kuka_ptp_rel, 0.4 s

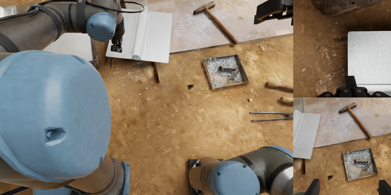R joints -74 -55 -110 -78 83 16, 379 -314 438, 48 0 -88, -2 -100 -1, 87. L joints -90 -104 -109 -59 89 -83, 527 114 118, -1 0 -100, 99 -12 -1, 2. Camera 57 0 758, 35 -1 -94, 0 -100 1

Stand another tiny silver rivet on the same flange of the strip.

L: PTP_REL {A1 -2.71, A2 -11.89, A3 16.99, A4 -5.05, A5 -0.06, A6 -2.72}
L: GRIP(0.0)
